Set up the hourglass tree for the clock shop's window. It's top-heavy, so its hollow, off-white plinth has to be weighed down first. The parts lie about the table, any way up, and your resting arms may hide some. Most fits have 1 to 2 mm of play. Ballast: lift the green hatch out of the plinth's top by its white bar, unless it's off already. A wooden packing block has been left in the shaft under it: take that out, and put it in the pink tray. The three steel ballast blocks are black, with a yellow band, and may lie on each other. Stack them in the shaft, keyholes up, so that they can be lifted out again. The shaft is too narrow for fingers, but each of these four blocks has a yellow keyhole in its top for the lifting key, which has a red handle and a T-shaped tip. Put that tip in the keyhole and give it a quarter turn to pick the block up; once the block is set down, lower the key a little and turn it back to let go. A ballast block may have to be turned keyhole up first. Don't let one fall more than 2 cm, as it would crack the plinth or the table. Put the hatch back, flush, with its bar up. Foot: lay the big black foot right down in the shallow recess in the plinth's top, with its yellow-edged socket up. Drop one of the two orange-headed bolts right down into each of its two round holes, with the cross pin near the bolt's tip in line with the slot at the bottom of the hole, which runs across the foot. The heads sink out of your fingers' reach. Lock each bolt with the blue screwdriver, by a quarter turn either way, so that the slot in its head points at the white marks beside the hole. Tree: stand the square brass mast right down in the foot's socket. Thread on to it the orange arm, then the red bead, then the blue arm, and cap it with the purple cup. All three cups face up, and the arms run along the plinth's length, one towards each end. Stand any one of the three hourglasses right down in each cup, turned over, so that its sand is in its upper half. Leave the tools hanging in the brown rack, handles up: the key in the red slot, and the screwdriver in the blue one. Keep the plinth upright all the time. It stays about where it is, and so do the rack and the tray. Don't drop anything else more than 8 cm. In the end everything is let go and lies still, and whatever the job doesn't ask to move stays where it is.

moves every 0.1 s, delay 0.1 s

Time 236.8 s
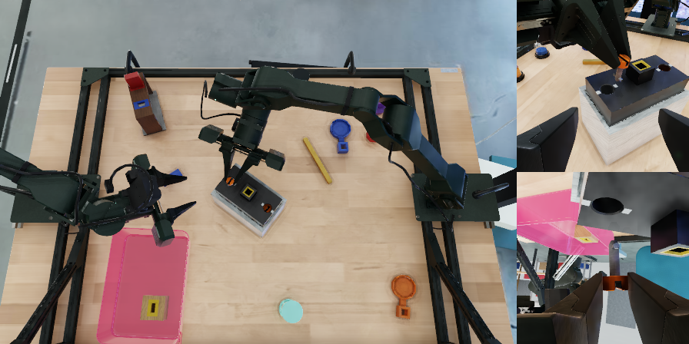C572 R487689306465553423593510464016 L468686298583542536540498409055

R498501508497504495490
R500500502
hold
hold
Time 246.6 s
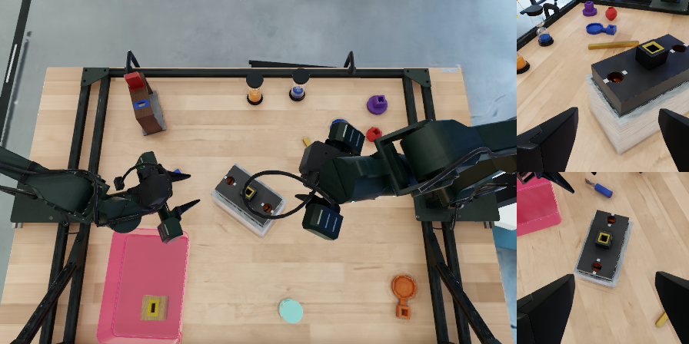C572 R524654294443580519531499595054 L469691301576554538540508409055

L500531518500499527500
L496533520496498529500
L490534521494497532500
L485533520491496533500
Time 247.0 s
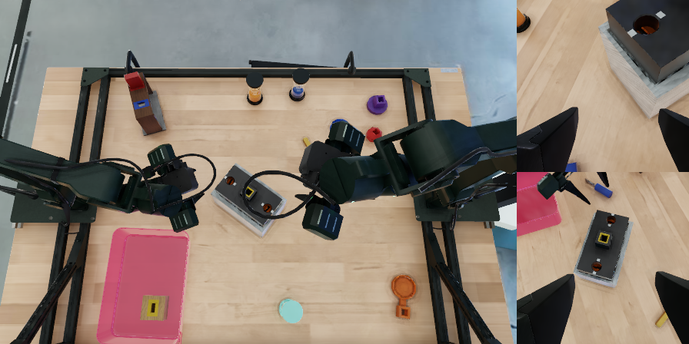C572 R524654294443580519531499595054 L468703309549579538537520409055

L480531519487494533500
L477526517484492532500
L475521514482491530500
L475515510480490527500
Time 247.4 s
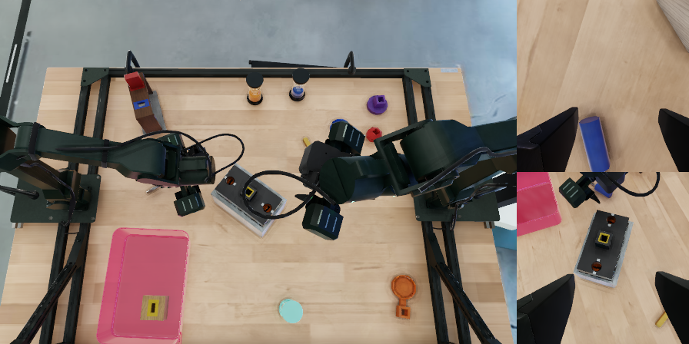C572 R524654294443580519531499595054 L460714316505597523537519409055

L476511507479488525500
L479505505479487522500
L482501503481488518500
L486499501483489514500
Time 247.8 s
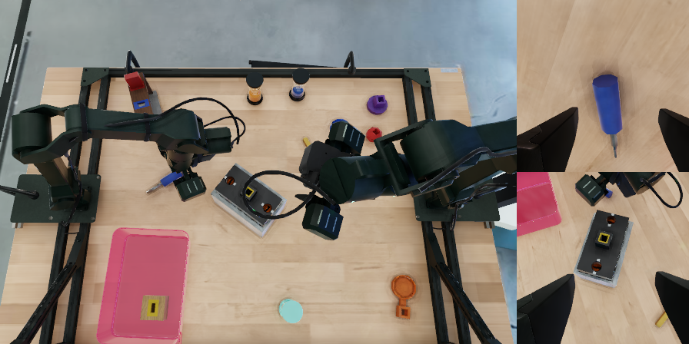C572 R524654294443580519531499595054 L452718319472596492548507412055

L491498500486490511500
L494498500489492508500
L497498501493495505500
L499499500497498502500
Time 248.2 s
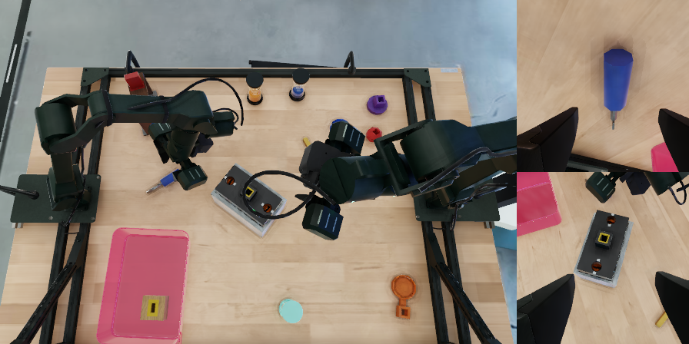C572 R524654294443580519531499595054 L448717320461587472558500419055

hold
hold
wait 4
L498505499500500500493
L496509497500501500493
